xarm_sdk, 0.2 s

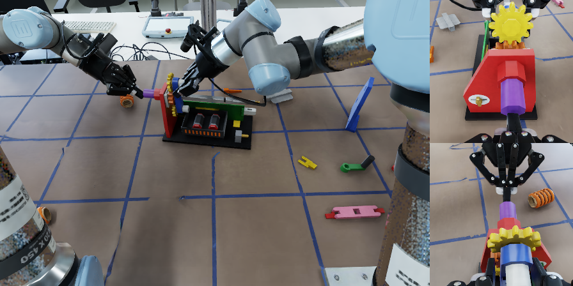R 568 89 177, 14 70 -70, 98 -17 2, 42. L 589 214 146, -14 -73 -67, -98 19 0, 0. Camera -16 -11 612, 65 0 -76, -2 -100 -2
right.set_servo_cartesian([567.9, 89.4, 176.9, 178.1, -45.5, 81.4])
right.set_gripper_position(412)
left.set_servo_cartesian([589.3, 213.7, 145.5, -180.0, -48.2, -100.8])
left.set_gripper_position(0)

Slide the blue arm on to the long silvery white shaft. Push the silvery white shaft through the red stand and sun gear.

right.set_servo_cartesian([563.3, 65.3, 199.0, 178.2, -45.4, 81.2])
right.set_gripper_position(410)
left.set_servo_cartesian([589.4, 213.7, 145.5, -180.0, -48.2, -100.8])
left.set_gripper_position(4)
